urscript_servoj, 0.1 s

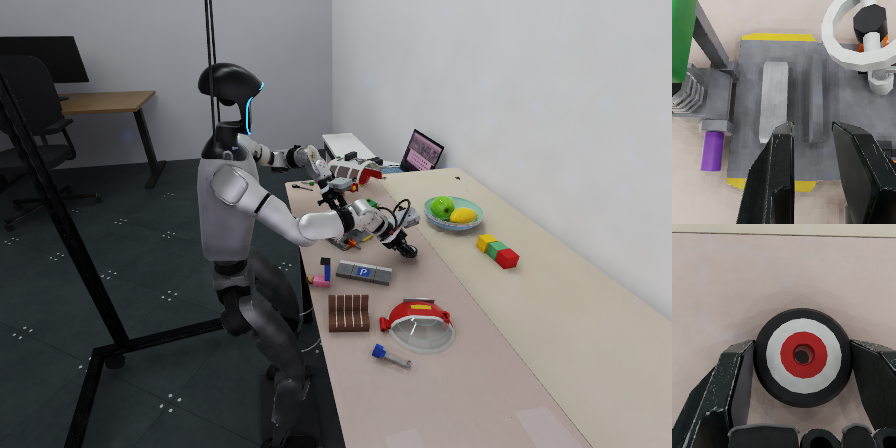R joints -61 -30 26 34 57 47 -23, 442 -149 31, 71 0 -71, 1 -100 1, 48. L joints -53 46 -35 -19 -55 69 -9, 302 27 56, 38 -55 -75, -85 -53 -4, 20. Camera 69 -845 587, 20 83 -53, 97 -23 0
servoj([-1.0623, -0.5220, 0.4497, 0.6005, 0.9938, 0.8169, -0.4026]) # right
rq_move(107) # right
servoj([-0.9218, 0.8100, -0.6142, -0.3240, -0.9592, 1.2029, -0.1521]) # left
rq_move(191) # left

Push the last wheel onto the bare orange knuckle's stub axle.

servoj([-1.0725, -0.5275, 0.4402, 0.6012, 1.0050, 0.8318, -0.4024]) # right
rq_move(243) # right
rq_move(192) # left
